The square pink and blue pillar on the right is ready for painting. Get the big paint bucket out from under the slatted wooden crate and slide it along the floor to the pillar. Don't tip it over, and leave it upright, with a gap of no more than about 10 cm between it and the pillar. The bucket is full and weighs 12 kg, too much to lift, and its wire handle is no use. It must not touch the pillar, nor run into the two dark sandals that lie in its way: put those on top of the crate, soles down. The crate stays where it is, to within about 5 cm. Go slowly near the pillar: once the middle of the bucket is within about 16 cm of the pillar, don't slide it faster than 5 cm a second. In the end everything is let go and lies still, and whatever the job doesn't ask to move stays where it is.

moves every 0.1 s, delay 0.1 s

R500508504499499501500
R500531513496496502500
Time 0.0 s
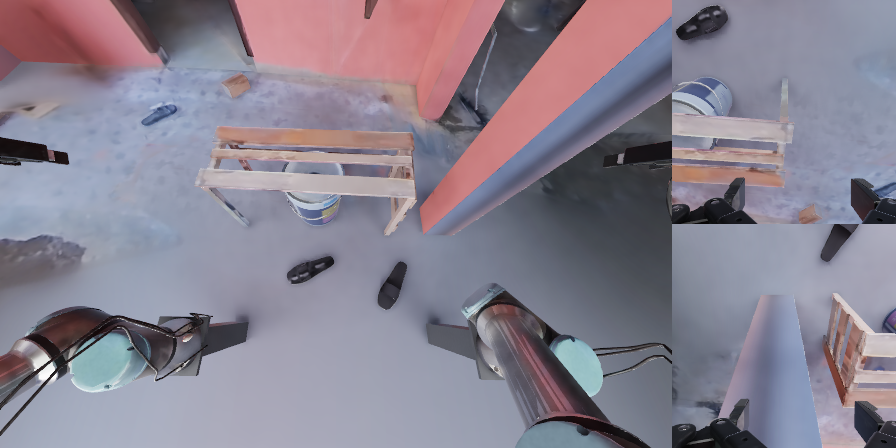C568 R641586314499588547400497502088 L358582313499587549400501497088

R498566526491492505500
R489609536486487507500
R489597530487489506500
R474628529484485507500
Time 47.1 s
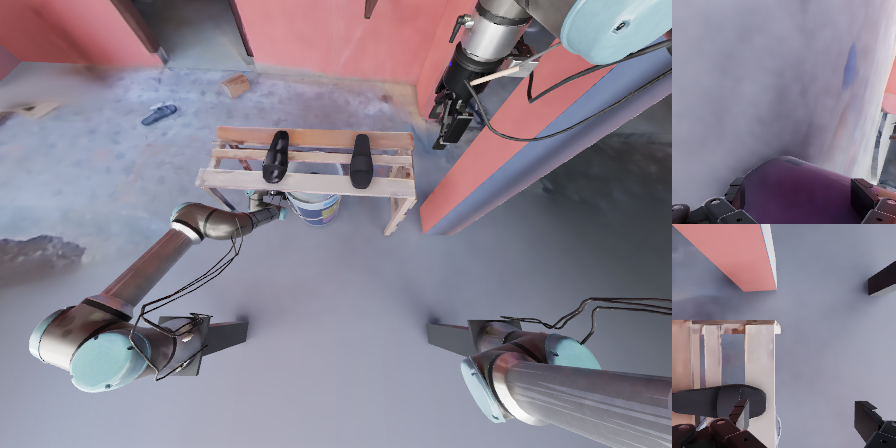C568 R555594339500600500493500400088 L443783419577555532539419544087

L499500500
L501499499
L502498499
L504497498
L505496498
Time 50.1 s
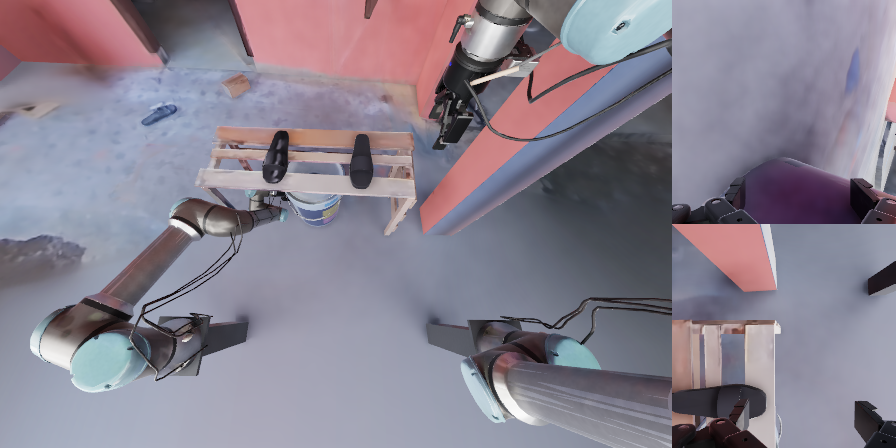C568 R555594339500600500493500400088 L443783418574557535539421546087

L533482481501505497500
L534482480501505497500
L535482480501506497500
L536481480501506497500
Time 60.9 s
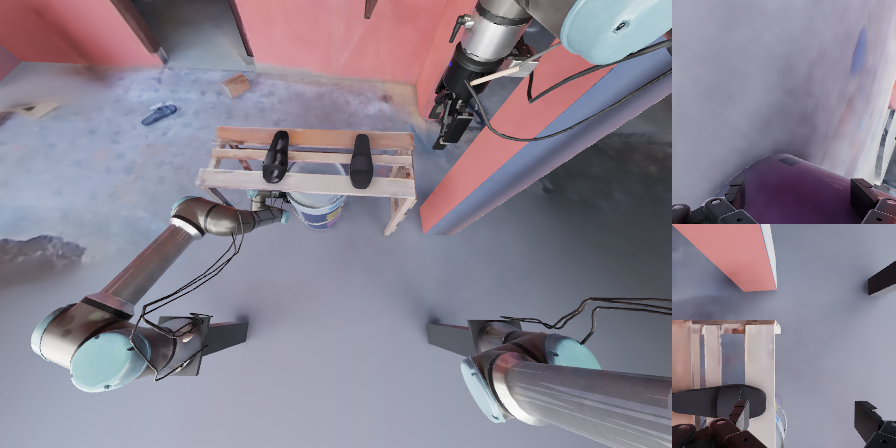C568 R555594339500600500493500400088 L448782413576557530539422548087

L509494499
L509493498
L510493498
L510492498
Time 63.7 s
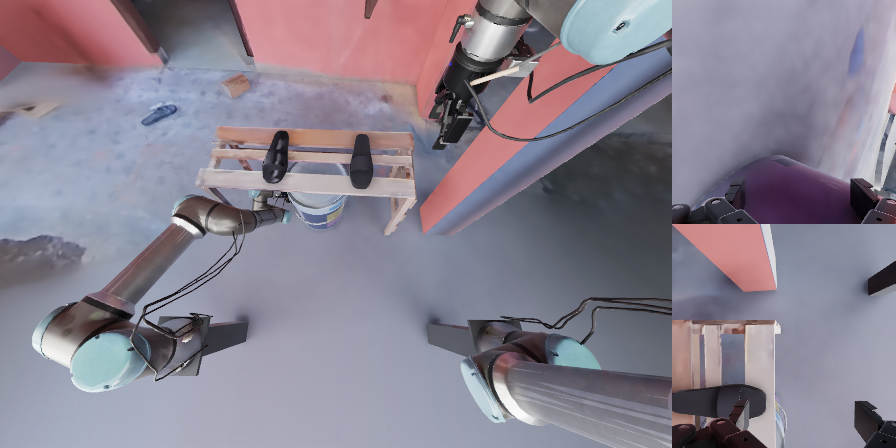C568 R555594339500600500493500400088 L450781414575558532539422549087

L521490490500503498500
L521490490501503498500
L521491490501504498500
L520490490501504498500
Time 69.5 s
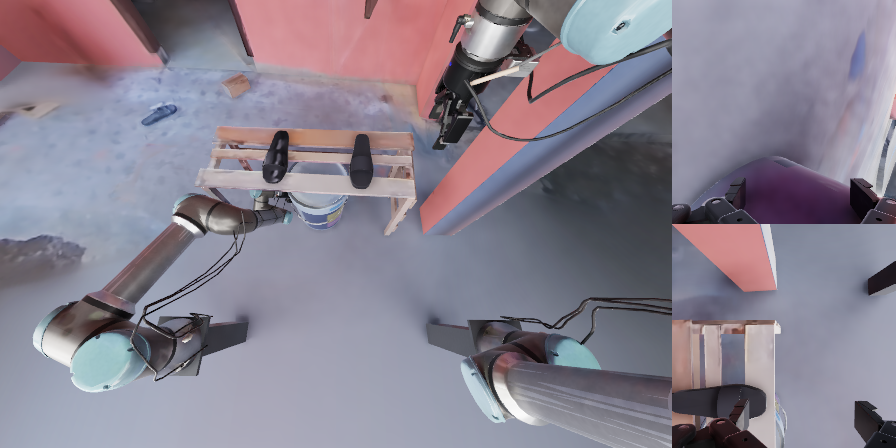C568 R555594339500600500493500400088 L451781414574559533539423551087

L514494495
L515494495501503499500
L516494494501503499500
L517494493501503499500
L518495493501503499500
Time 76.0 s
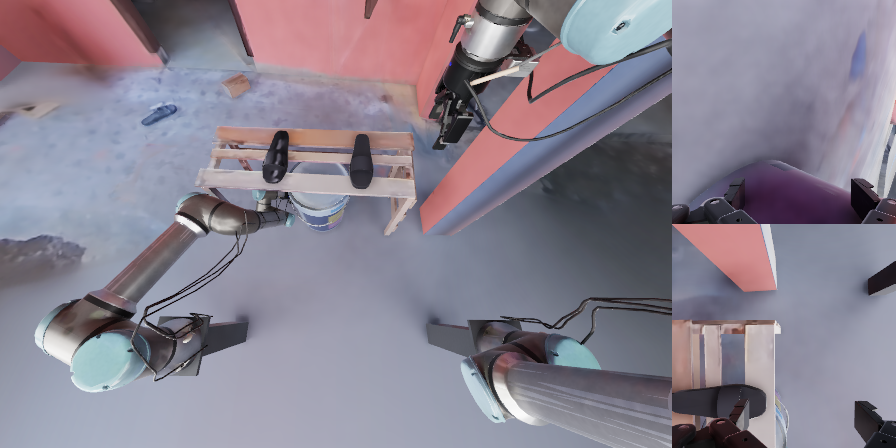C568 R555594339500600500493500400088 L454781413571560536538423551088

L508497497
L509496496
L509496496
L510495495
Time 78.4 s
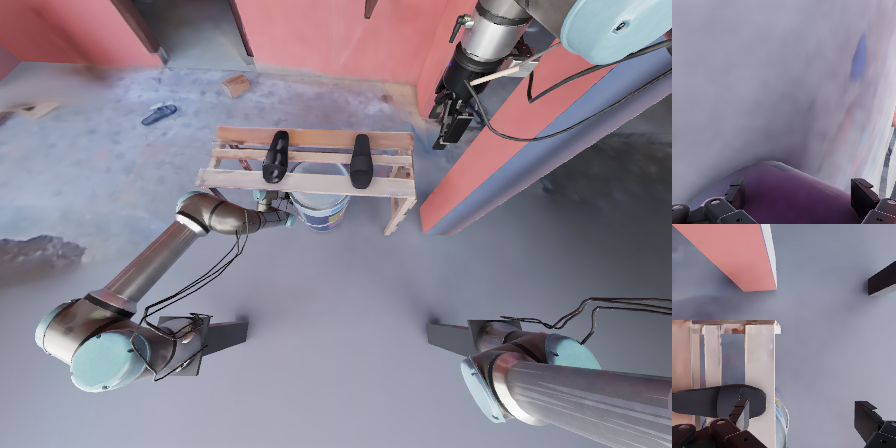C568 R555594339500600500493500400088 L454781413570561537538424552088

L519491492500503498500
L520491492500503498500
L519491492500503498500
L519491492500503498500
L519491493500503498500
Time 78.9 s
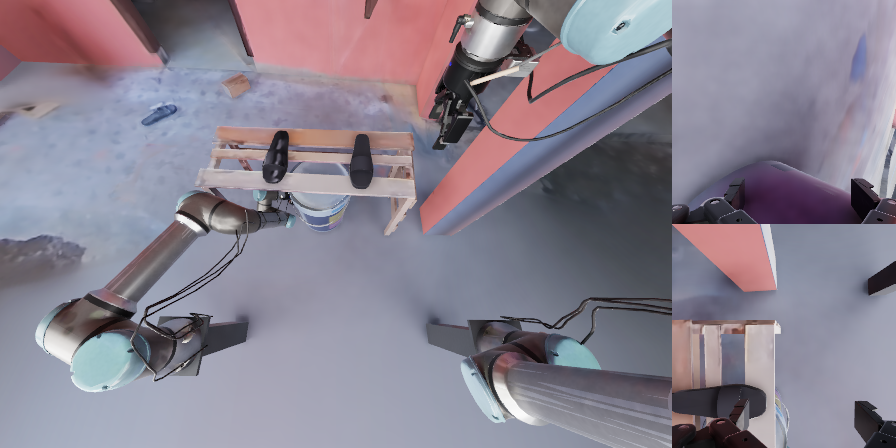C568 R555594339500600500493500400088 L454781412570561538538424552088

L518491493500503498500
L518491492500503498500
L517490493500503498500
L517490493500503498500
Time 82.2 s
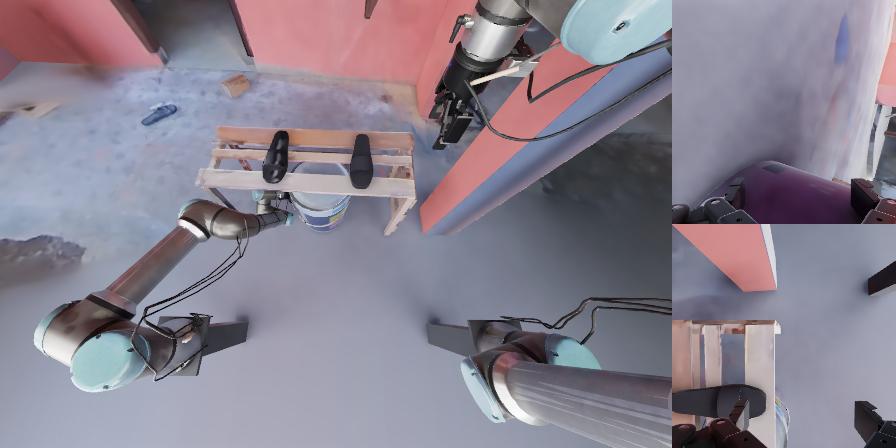C568 R555594339500600500493500400088 L456781413578553534538417541087

L519491491
L521490491
L521490489
L522489489500503498500
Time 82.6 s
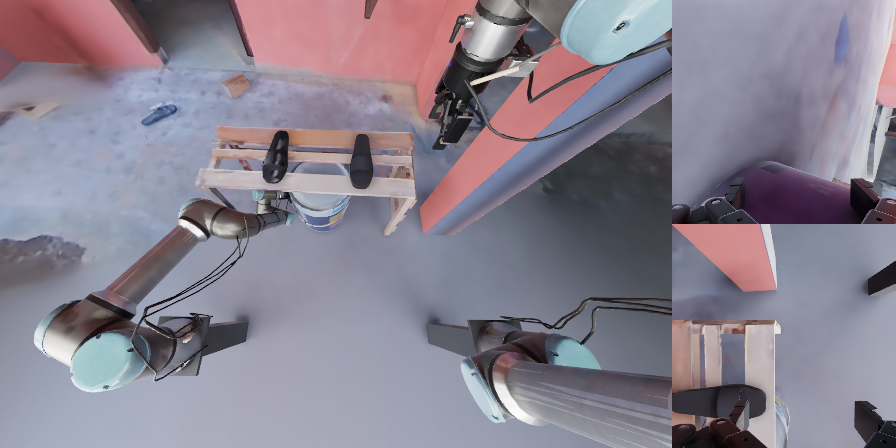C568 R555594339500600500493500400088 L456781413577553534538418542087

L524489489500503498500
L524489488500503498500
L524489488500503498500
L525488488500504498500
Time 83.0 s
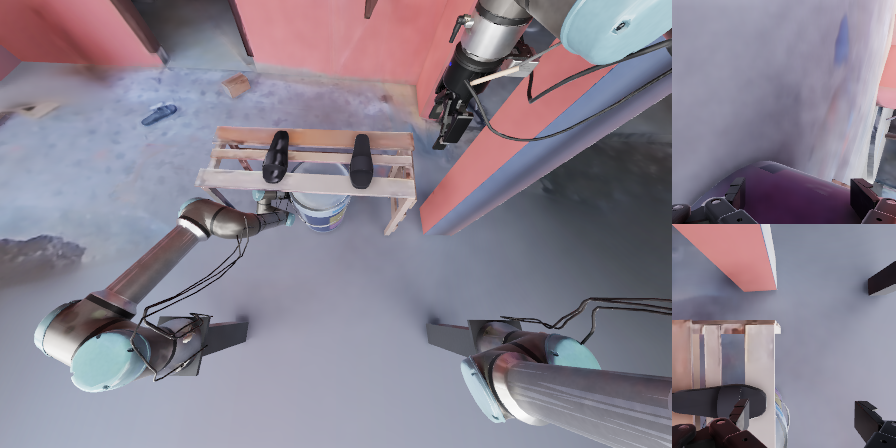C568 R555594339500600500493500400088 L456780413577553534538418542087

L525488487500504498500
L525488486500503499500
L524489485500503499500
L525489485501504498500
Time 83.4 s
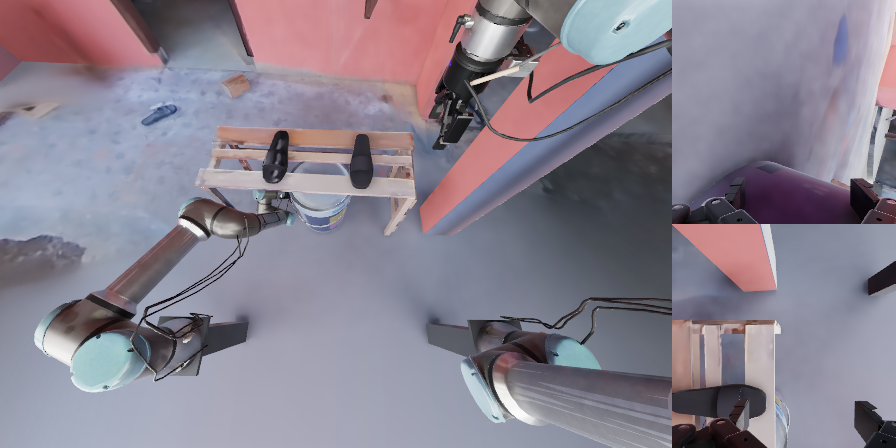C568 R555594339500600500493500400088 L457780413577554535538418543087

L526490486501504498500
L526490485501504498500
L527490484501504498500
L527491483501503498500
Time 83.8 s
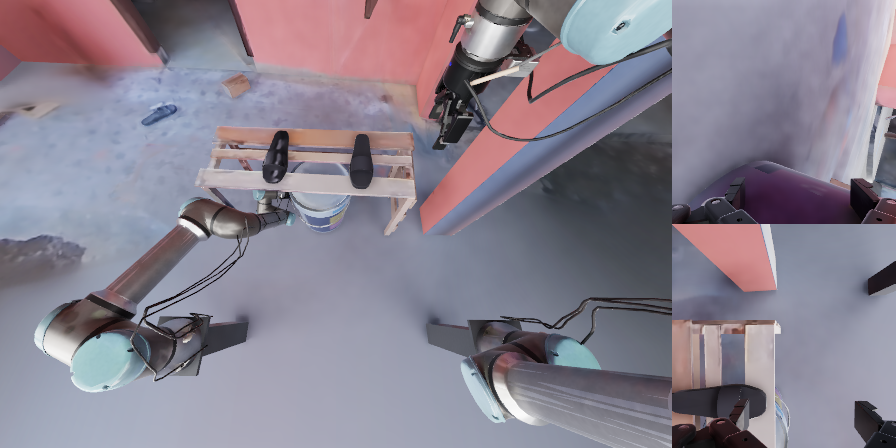C568 R555594339500600500493500400088 L457780413577554535538418543087

L528491483500504498500
L529492484500505498500
L529492483500505498500
L528492482500505498500
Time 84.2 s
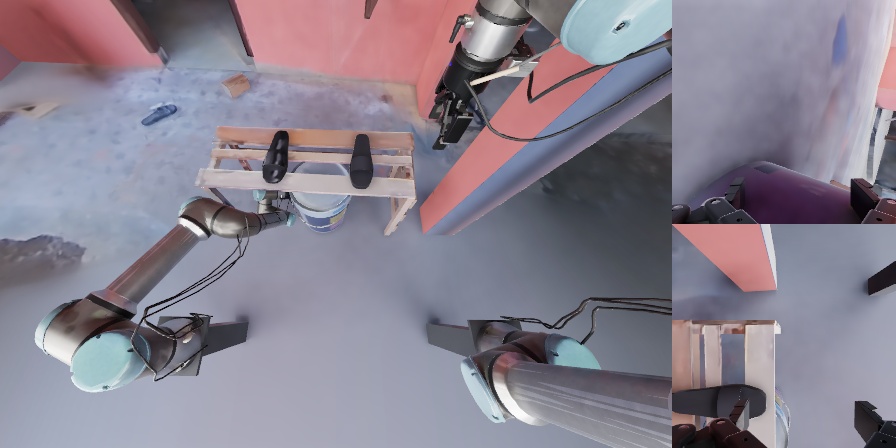C568 R555594339500600500493500400088 L457779413577554535538418543087

L528492482500505498500
L529492481500505498500
L529492481501505498500
L529491481501505498500
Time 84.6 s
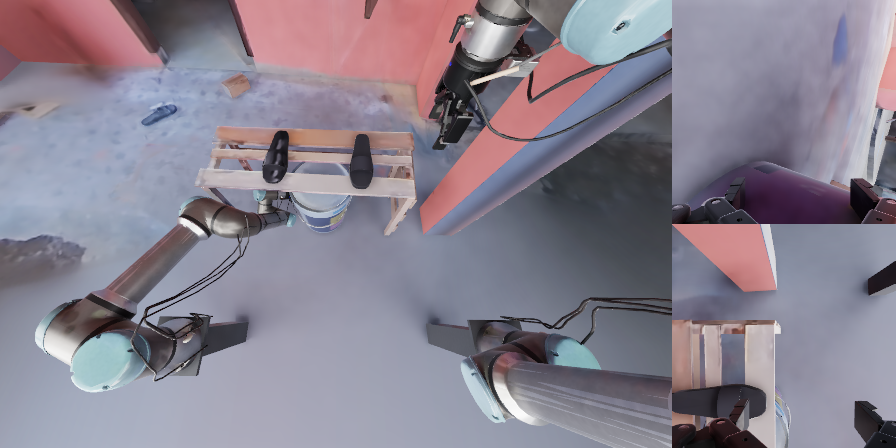C568 R555594339500600500493500400088 L458779413576554536538418543087

L530491480501505498500
L530491480500506497500
L530491480500506497500
L531491479500506497500
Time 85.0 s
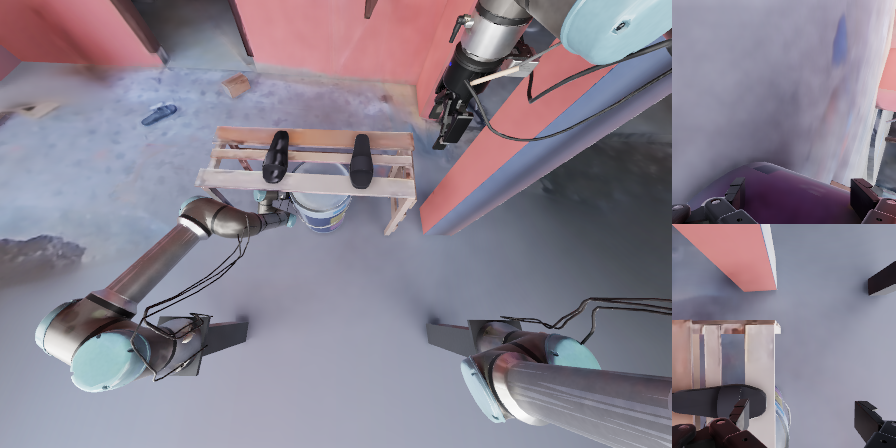C568 R555594339500600500493500400088 L458779412576554536538418543087

L531492480500506497500
L532491479500506497500
L532491479500506498500
L532491478500506497500
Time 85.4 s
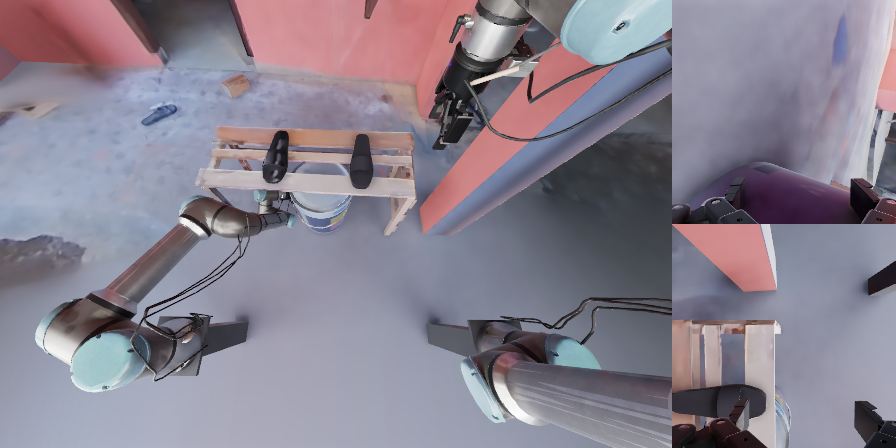C568 R555594339500600500493500400088 L458779412576554536538418543087

L533491478500506498500
L533491477500506498500
L534492478500507497500
L535492477500507497500
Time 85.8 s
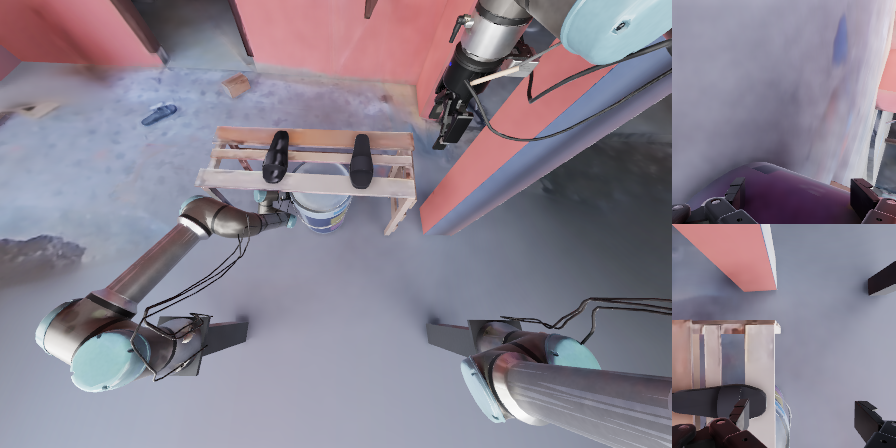C568 R555594339500600500493500400088 L458779412576554536538418543087

L535491477500507498500
L500500500500500500500
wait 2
L499501501
hold
L498500502
L496499504
L491493504501500499500
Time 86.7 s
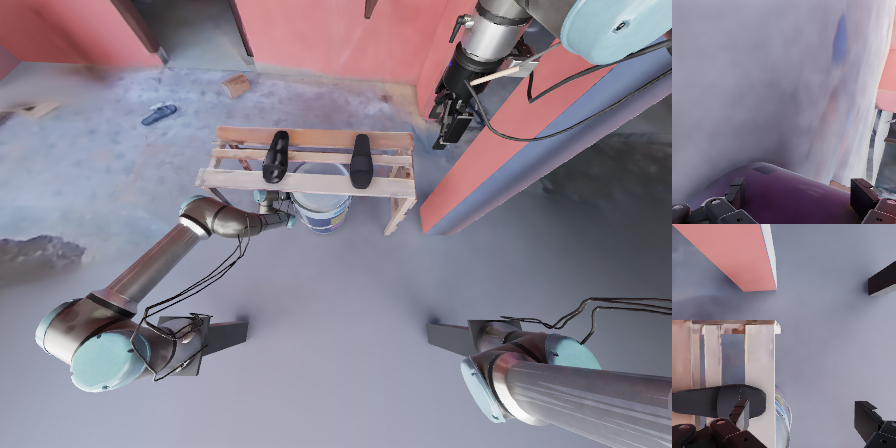C568 R555594339500600500493500400088 L458779412576554537538418543087

L486488505502499498500
L479476501505498496484
L473465499507497494484
L467455492510495492467
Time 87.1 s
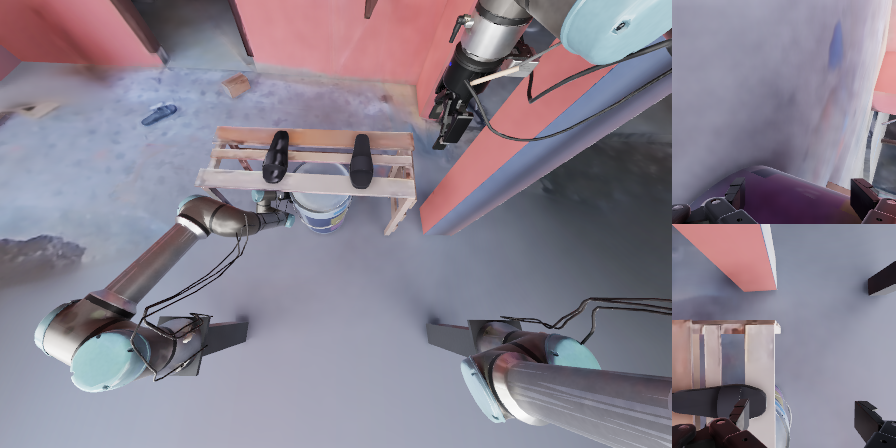C568 R555594339500600500493500400088 L455777412576552538536417542087

L463448487512494491467
L461443483514494489463
L460440480515494489467
L464438477515494489467
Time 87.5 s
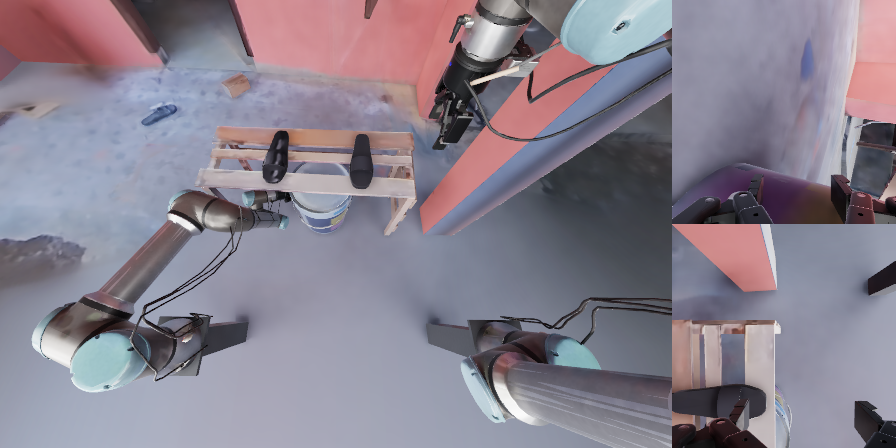C568 R555594339500600500493500400088 L446766410578543546528411535057

L468436475515494489472
L476434472515494490474
L482432470514495491478
L488431468514495492479
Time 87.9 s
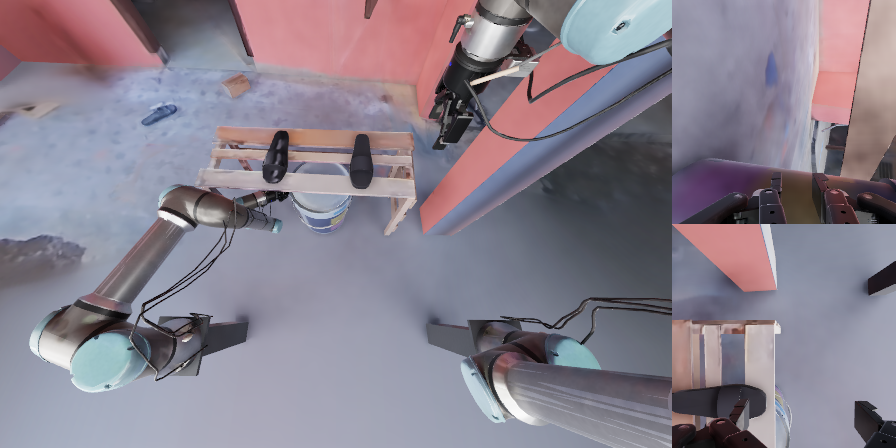C568 R555594339500600500493500400088 L439751404579529554518405525028

L492430467514495493482
L495435468513495494483
L497439470512496494485
L498451476509497496490
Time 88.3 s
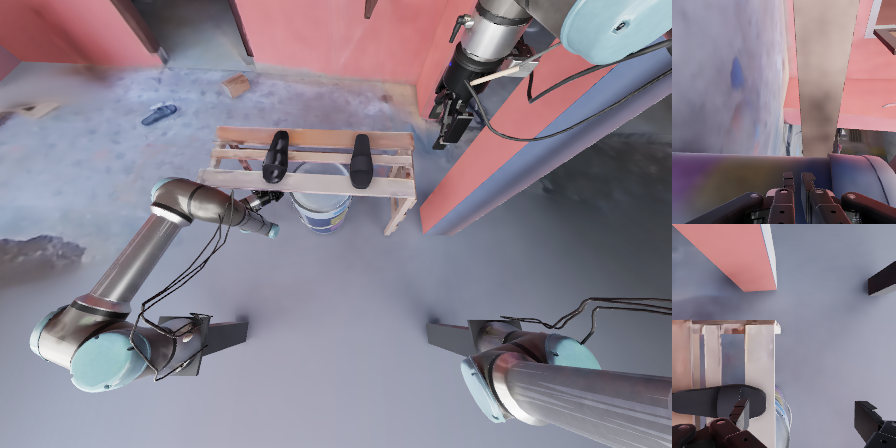C568 R555594339500600500493500400088 L436735396578518561512402514009

L499461482507498496492
L499474488505498498500
L500484493503499499500
L500491497
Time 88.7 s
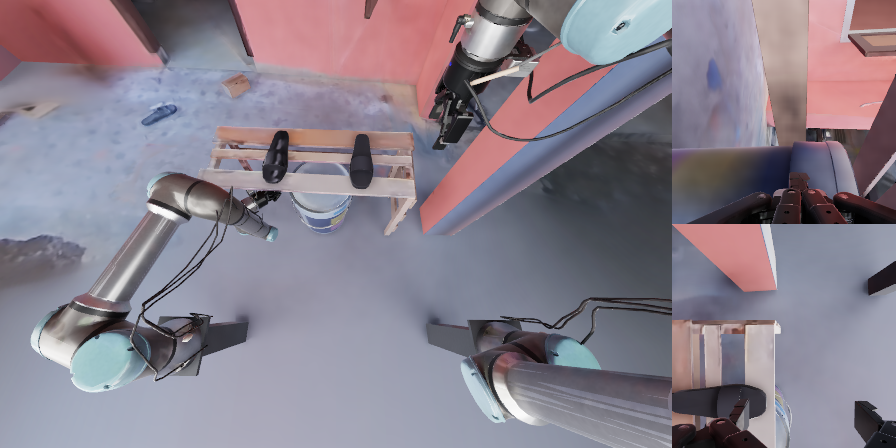C568 R555594339500600500493500400088 L436725391577512563509401508000

L501495499
L501497500
L501498500
hold
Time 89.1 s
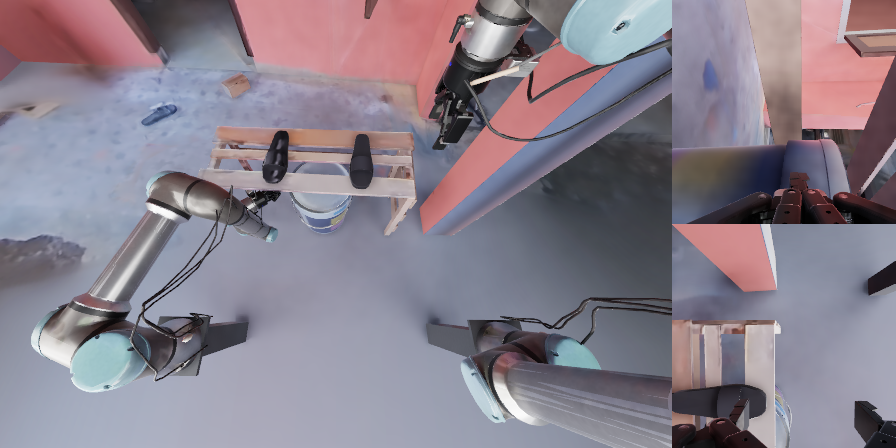C568 R555594339500600500493500400088 L435723390576511564508401507000

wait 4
L501501500
L502500500
L503500500
L503500500
L503500500
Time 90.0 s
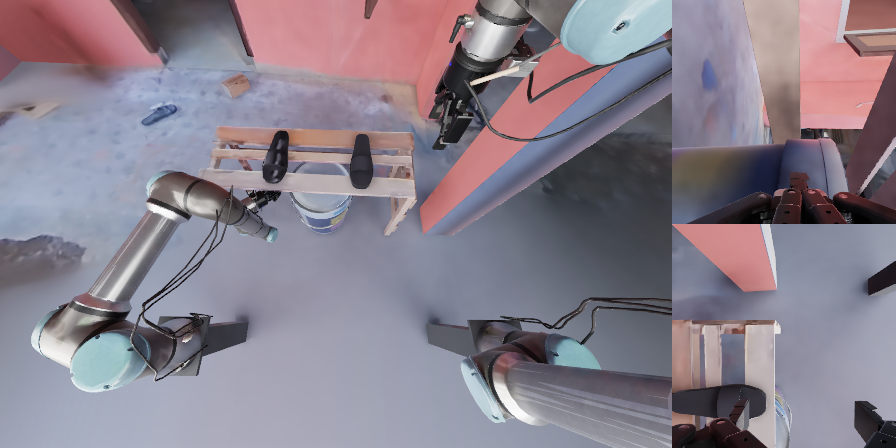C568 R555594339500600500493500400088 L436723390576511564508401506000

L503500500
L503499500
L503499500
L504499500
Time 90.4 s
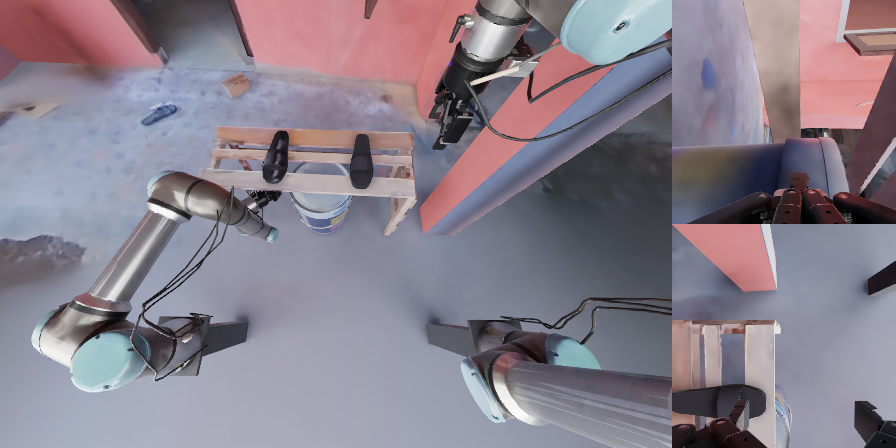C568 R555594339500600500493500400088 L437723390576511564509401506000

L504499500
L503500500
L503500500
L503500499
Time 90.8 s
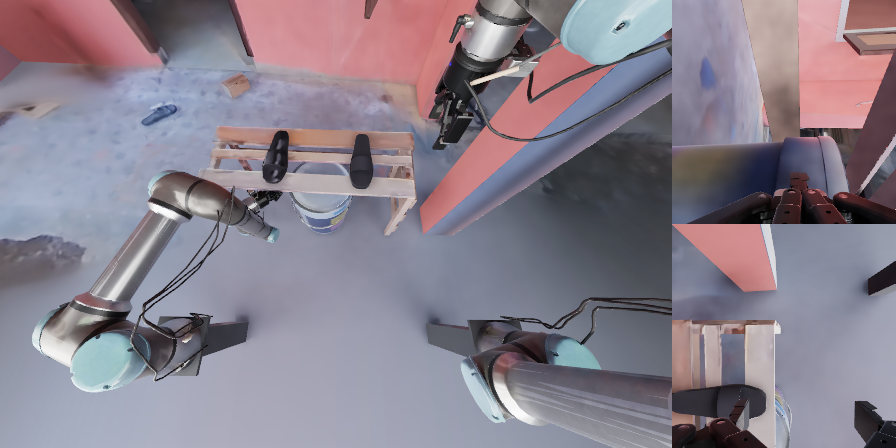C568 R555594339500600500493500400088 L438723390576511564508401506000

L503499499
L504499499
L504499499
L503499500
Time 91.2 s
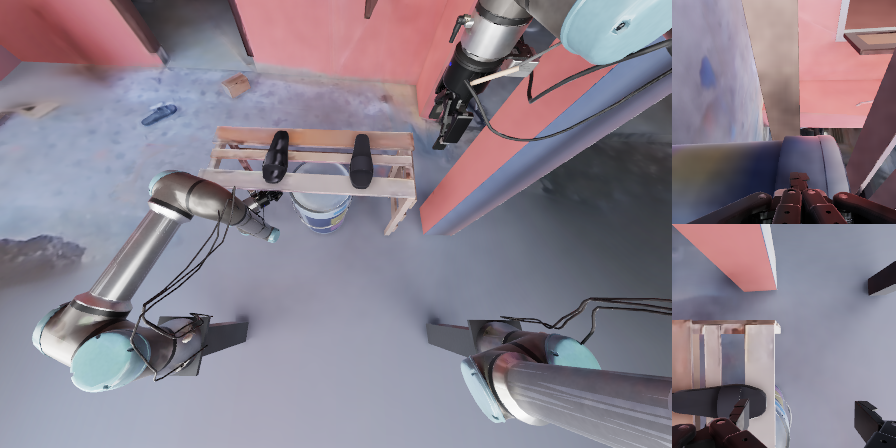C568 R555594339500600500493500400088 L439722390576511564509401506000

L503499500
L503499500
L503499499
L504499499
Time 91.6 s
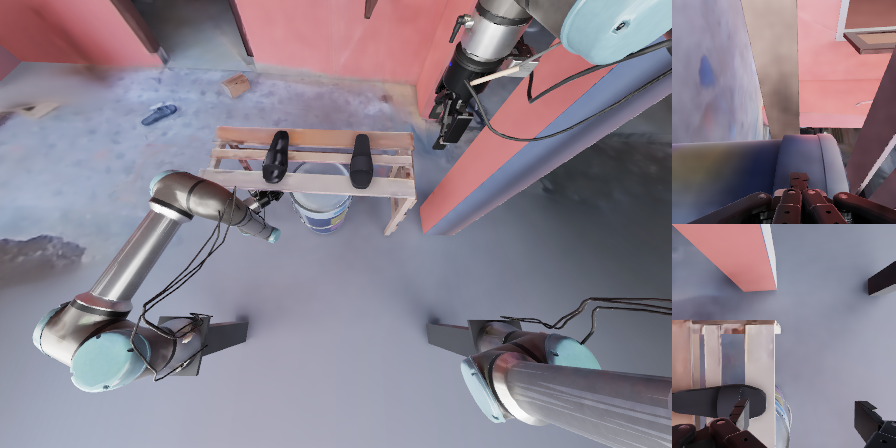C568 R555594339500600500493500400088 L439722390576511564509401506000

L504499499
L503499499
L503499500
L503499500
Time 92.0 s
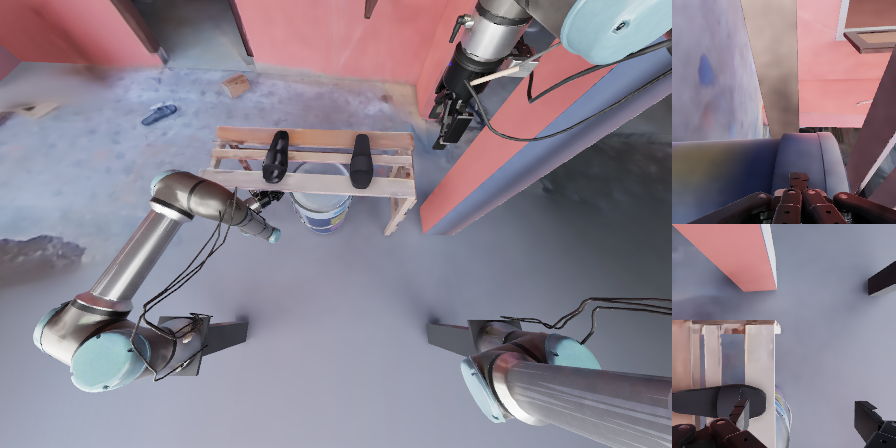C568 R555594339500600500493500400088 L440722390576511564509401506000

L503499500
L504499499
L500500500
hold
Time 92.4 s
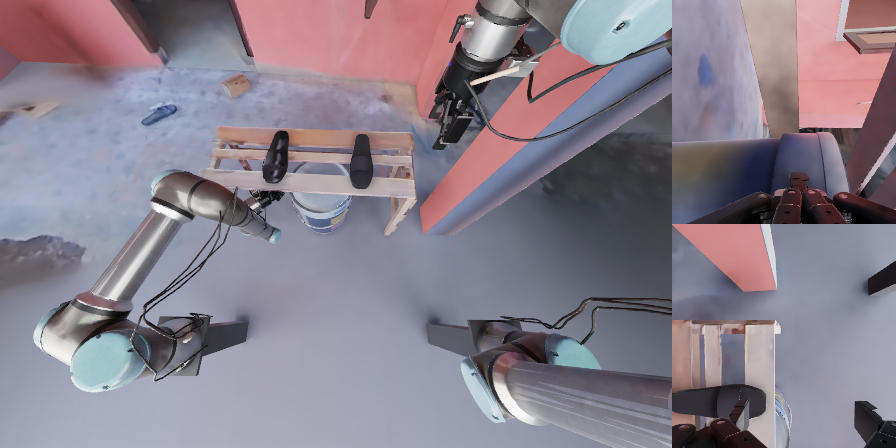C568 R555594339500600500493500400088 L441722390576511564509401506000

L499500500
L498500499
L497500499
L497500499
L497500500
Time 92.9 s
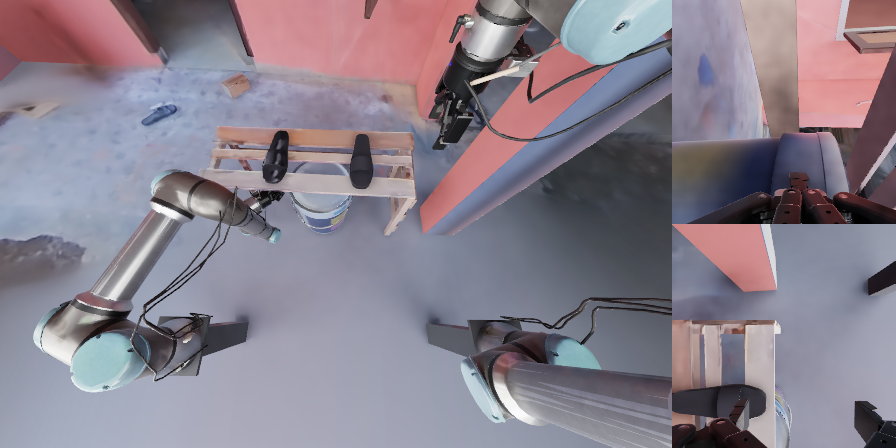C568 R555594339500600500493500400088 L440722390576511564508401507000

L498500500
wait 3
L502498499
L504496499
L506495498
L508494498
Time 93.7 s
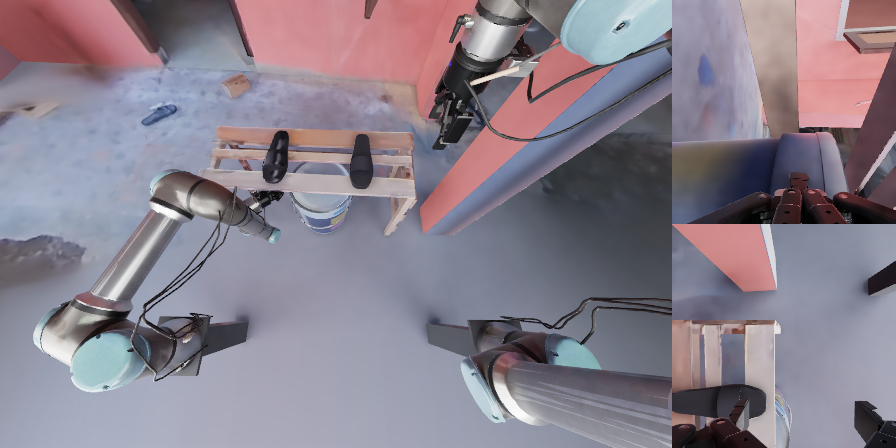C568 R555594339500600500493500400088 L440722390576511564508401507000

L508494498
L509493498
L510493497
L510493496
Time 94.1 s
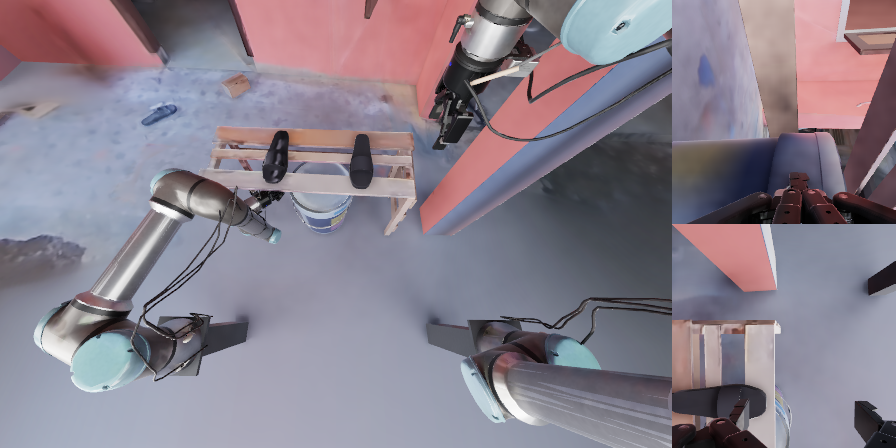C568 R555594339500600500493500400088 L441721390576511564509401507000

L510493493
L510493491
L509494487500501500500
L507495484
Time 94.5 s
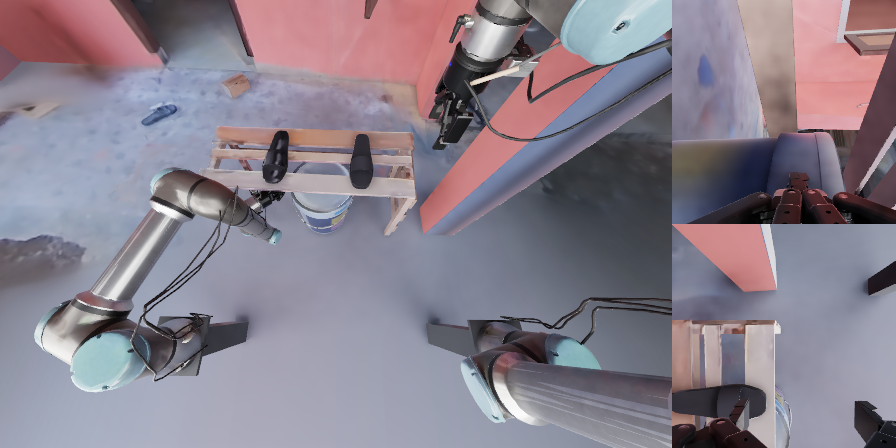C568 R555594339500600500493500400088 L442720389575512565509401507000

L506496481500500500500
L506496478
L506496481
L506496481500500500500
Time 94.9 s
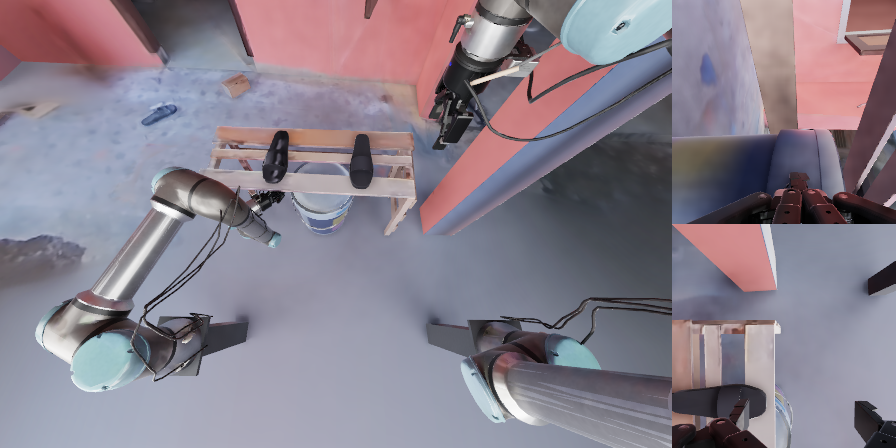C568 R555594339500600500493500400088 L442720386575512565509401508000

L506496481
L506497481
L506497483
L507497484500501500500
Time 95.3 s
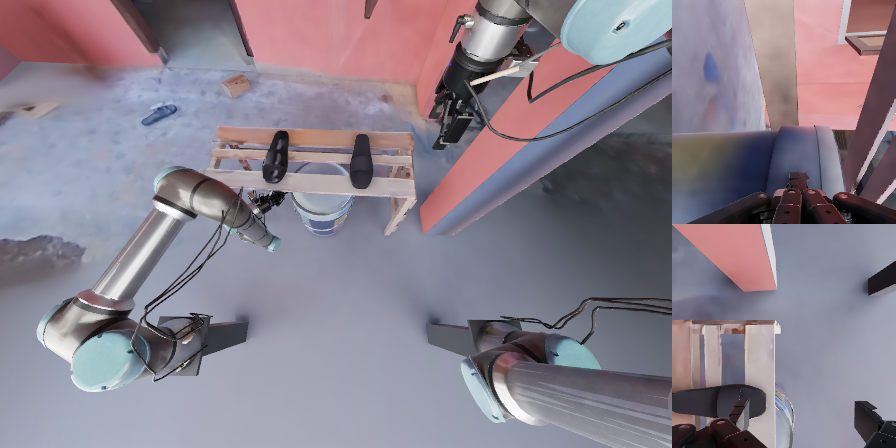C568 R555594339500600500493500400088 L441720382574513566509401508000

L507496485
L507496486
L507496487500501500500
L507497487
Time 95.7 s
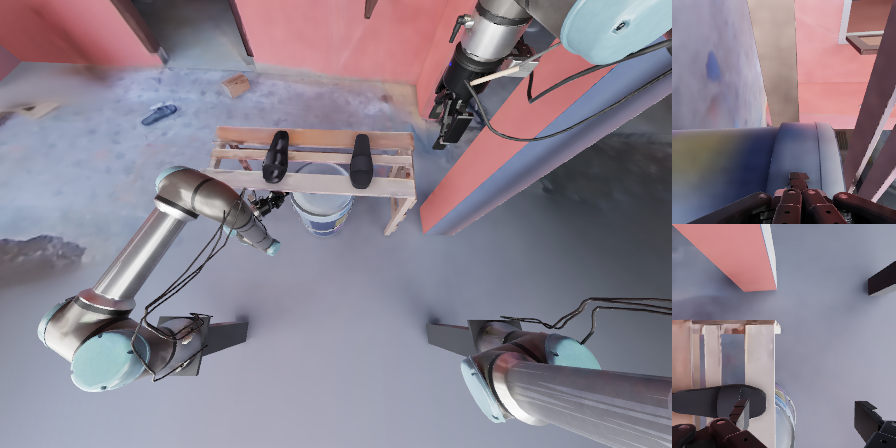C568 R555594339500600500493500400088 L442720378574513566510401509000

L507497489
L507497489
L507497490500501500500
L506497491
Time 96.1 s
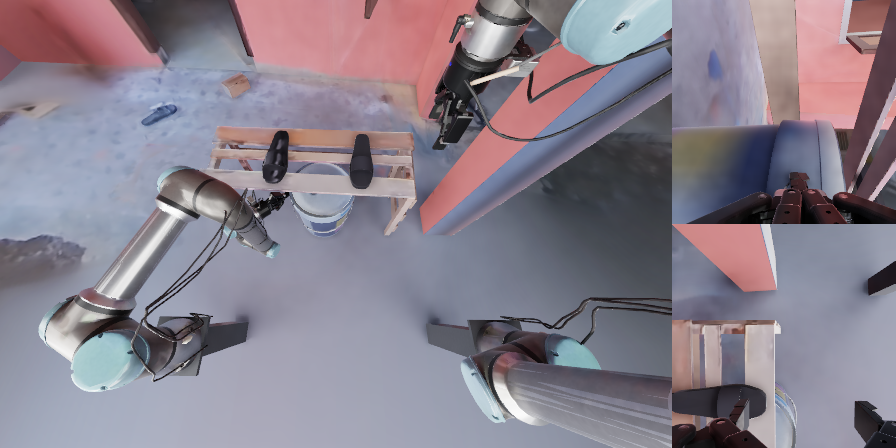C568 R555594339500600500493500400088 L442720376573514566510401509000

L506497491
L506497492
L507497493
L507496493
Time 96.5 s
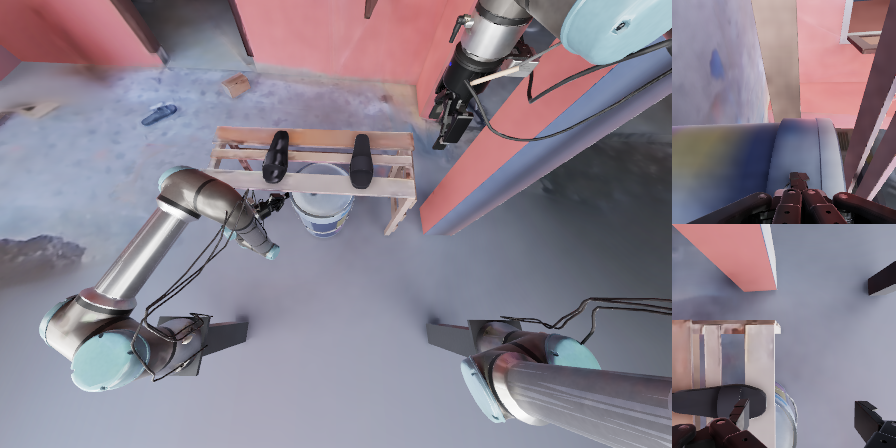C568 R555594339500600500493500400088 L442720374573514567510401510000

L507496494
L507496493500501500500
L506497494
L506497495
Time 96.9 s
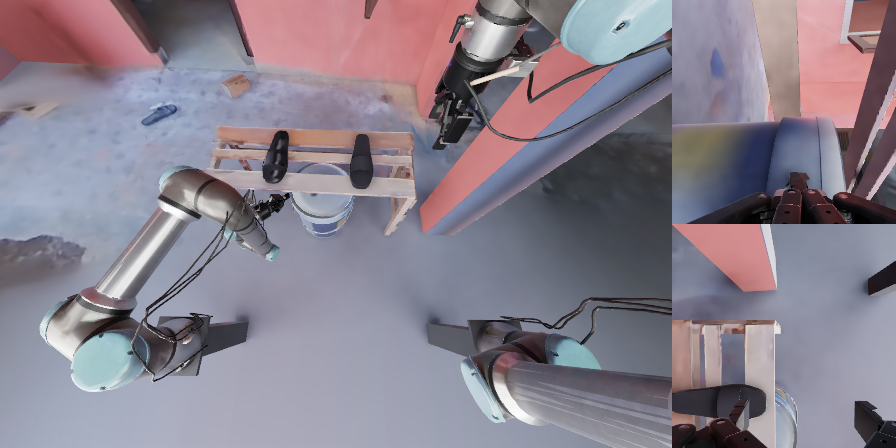C568 R555594339500600500493500400088 L442720373573514567511401510000

L506497495
L506497495
L506496494
L507496494
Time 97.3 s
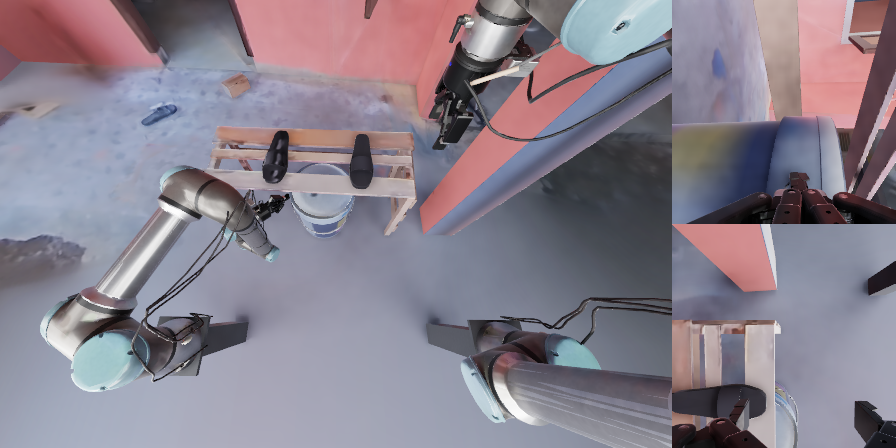C568 R555594339500600500493500400088 L442720373573515567511401510000

L507496494
L506496495
L506497496
L506497497
